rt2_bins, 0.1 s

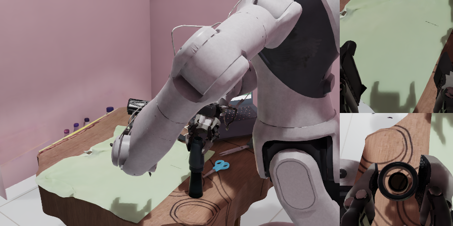R 195 170 163, 4 78 -62, 100 -4 2, 41. L 310 284 220, 41 -83 -37, -91 -39 -12, 78. Camera -241 1241 817, 40 -82 -42, -90 -44 0

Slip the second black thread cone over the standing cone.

0 128 128 127 128 128 128 216 128 128 128 128 128 128 89
